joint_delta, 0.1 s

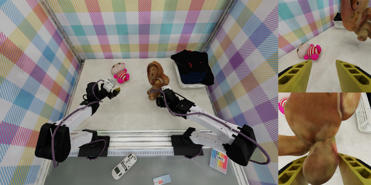R joints 43 61 40 -30 19 24, 250 -153 141, 65 15 -74, 20 -98 -2, 54. L joints -11 68 28 19 25 22, 338 166 173, 74 -58 -34, -66 -73 -20, 55. Camera -108 0 849, 50 1 -87, -1 -100 -1

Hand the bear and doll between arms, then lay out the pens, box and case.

R518541458769390344459 L482377491304585568499
